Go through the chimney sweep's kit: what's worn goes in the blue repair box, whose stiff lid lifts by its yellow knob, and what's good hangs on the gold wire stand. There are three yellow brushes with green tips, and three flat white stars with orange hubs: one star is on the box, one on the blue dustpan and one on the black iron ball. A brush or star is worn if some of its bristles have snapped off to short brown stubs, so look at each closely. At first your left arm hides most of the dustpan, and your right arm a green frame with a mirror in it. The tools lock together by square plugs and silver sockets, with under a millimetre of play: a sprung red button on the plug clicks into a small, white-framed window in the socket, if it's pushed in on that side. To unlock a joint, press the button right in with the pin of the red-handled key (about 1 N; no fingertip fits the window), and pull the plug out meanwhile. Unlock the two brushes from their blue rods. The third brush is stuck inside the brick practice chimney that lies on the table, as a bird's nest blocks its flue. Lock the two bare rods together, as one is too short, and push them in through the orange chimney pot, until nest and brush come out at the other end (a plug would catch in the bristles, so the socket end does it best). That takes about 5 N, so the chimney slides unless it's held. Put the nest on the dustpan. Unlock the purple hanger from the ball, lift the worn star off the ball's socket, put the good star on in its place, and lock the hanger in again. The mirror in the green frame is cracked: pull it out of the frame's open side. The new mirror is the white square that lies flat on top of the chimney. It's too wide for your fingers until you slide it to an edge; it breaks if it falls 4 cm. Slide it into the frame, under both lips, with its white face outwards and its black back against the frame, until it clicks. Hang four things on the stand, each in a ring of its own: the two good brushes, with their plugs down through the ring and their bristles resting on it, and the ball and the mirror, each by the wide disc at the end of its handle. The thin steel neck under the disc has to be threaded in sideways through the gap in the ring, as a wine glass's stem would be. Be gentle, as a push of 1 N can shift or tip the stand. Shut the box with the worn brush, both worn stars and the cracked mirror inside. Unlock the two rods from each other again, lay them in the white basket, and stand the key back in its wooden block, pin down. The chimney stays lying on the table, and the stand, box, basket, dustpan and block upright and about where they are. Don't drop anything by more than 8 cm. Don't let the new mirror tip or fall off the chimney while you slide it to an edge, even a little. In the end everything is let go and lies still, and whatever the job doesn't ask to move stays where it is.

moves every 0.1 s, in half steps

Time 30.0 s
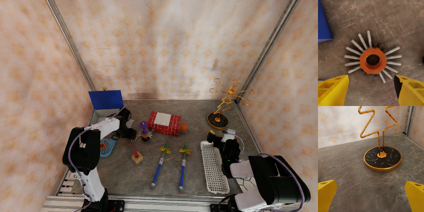C547 R585680364515524596597514481093 L444699370506597523598498482062

L510498524507500500500
L506492526509500501500
L504490525509500501500
L504490525509500501500
L504490525509500501500
L504490525509500501500
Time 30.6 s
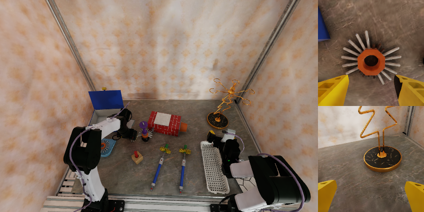C547 R585680364515524596597513481093 L444699370506597522598498482062

L504488525509500501500
L503488522507500500500
L502492514
L501496506
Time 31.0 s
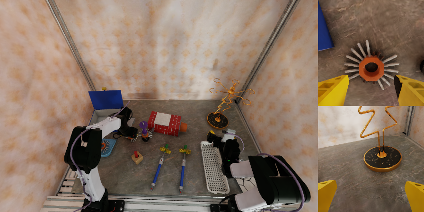C547 R585680364515524596597514481093 L445698373506596526598499482062

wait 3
L502510501
L502518504500498500500
L501522506
L501522506
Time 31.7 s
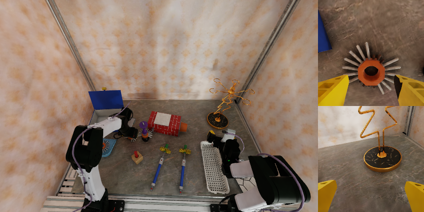C547 R585680364515524596597514481093 L445700374506596526598499482062

L500520503
L502522501
L501524498
L501522496
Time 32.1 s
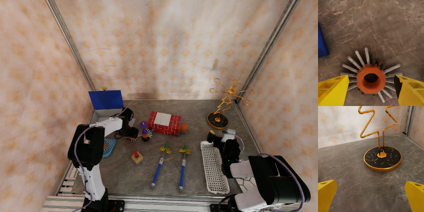C547 R585680364515524596597514481093 L446702375506596527598499483062

L499516492
L497512490
L498510489
L497510488
L497512488
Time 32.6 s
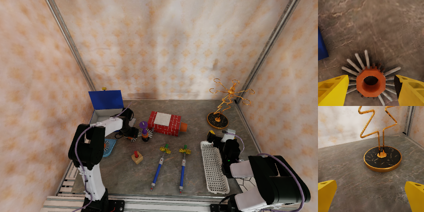C547 R585680364515524596597514481093 L446703376506596527598499483062

L497512488
L497510488
L499506492
L498502496
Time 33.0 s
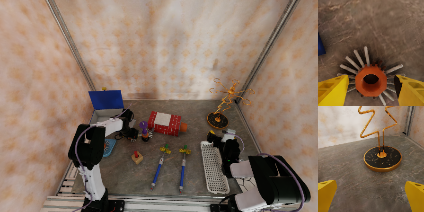C547 R585680364515524596597514481093 L445704374505596526598499483062

hold
hold
L500500497498498499469
L500500497498498499469
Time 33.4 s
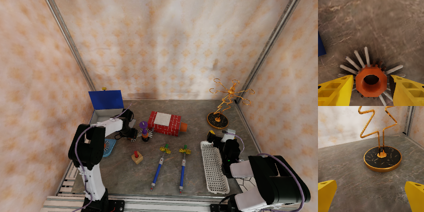C547 R585680364515524596597514481093 L445704375506596527599499483044

L500500497498498499483
L500500497497500500492
L500500497497500500492
L500500497497500500492
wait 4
L499466494
L497430490
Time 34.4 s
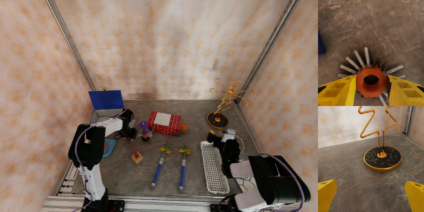C547 R585680364515524596597514481093 L445703374505597525599499483039

L476394485501496498490
L455360487508494499490
L439336485511492498490
L427334484511492498490
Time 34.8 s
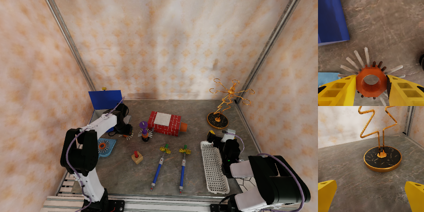C547 R585680364515524596597514481093 L439688372504597525599499489039

L425356487508492499490
L427380489506494499490
L430420511503494500490
L436450533506494499490
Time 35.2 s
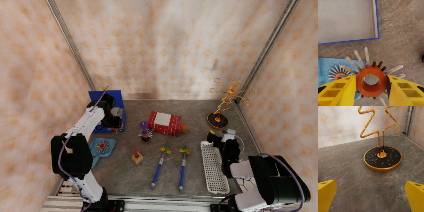C547 R585680364515524596597514481093 L426672373500596527600500498039

L442474552506492499490
L465496538
L463500545502496497490
L458494551504494498490
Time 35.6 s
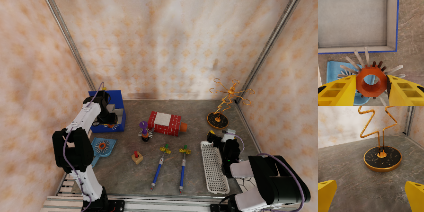C547 R585680364515524596597514481093 L418673379499597525600500504039

L444488570508490499490
L457490553508494499490
L457492548507494498490
L455490551507492498490
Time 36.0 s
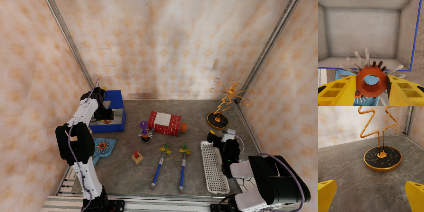C547 R585680364515524596597514481093 L411674388497596526599500510039

L442490569508488499490
L456492550507490498490
L458506544504490498490
L457516543504490498490
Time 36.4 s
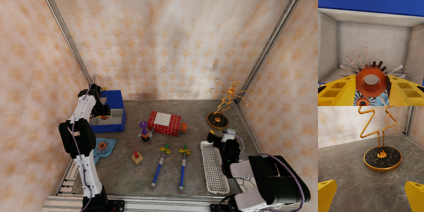C547 R585680364515524596597514481093 L403675396495596527599500516039

L459514542506490499490
L464538528504492498490
L475554517506496499490
L483550517508498499490
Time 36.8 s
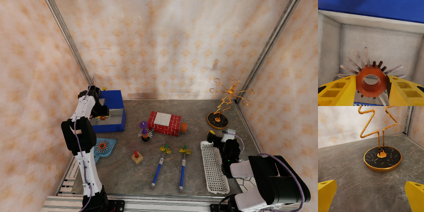C547 R585680364515524596597514481093 L399682398495597525598500519039

L481562519508500499490
L477554525512500501490
L474554526513500502490
L480540525512502501490
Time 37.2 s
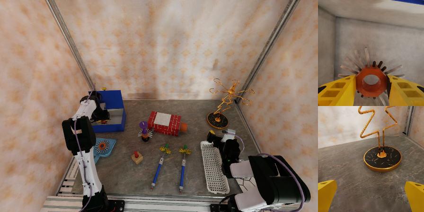C547 R585680364515524596597514481093 L397692398495597524598500521039

L482534524512502501490
L482526524512504501490
L483528520512504501490
L485530517510504500490
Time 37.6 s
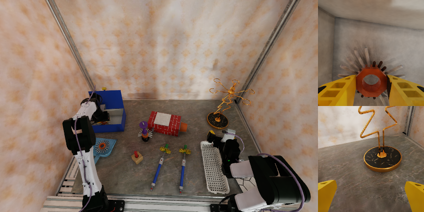C547 R585680364515524596597514481093 L396696399494597525598500522040

L487528515510504500490
L488524516510506500490
L490522517510506500490
L490520517507506500490
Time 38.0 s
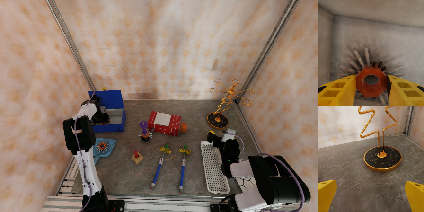C547 R585680364515524596597514481093 L395699399494596526598500522040

L491518516507506500490
L492514514507506500490
L491506516508506499490
L492504514508506499490
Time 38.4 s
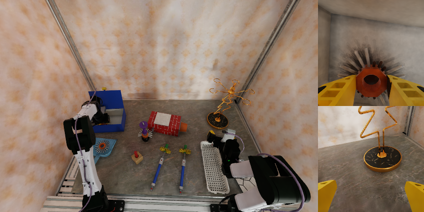C547 R585680364515524596597514481093 L394701399494596526598500522040

L493504512508506499490
L495504514508506499490
L495504514508506499490
L497502510506504499490
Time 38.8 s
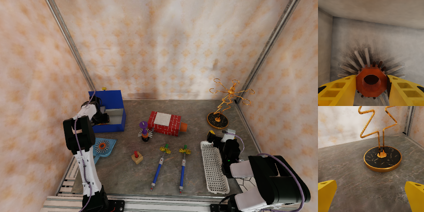C547 R585680364515524596597514481093 L393701400494596528598500521040

L500502507
L502502504
L503504502
L503504500
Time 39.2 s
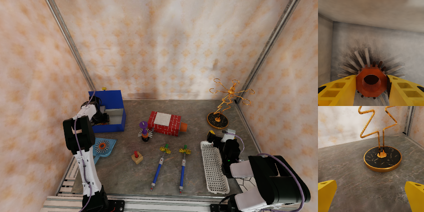C547 R585680364515524596597514481093 L393701401495596529598499520040

hold
hold
hold
hold
L501498498500500500514
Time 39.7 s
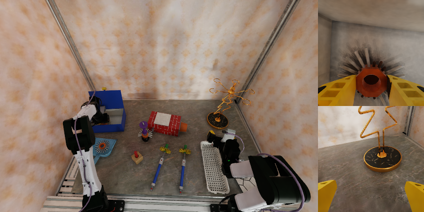C547 R585680364515524596597514481093 L393701401495596529598499520041

L501498498500500500511
L501500498500500500508
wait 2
L500496503
L505448496
L513402489
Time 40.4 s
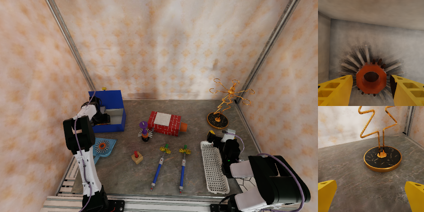C547 R585680364515524596597514481093 L394701400495596528598499520051

L519356484
L520316483
L516336485508500503500
L531368468505512506500
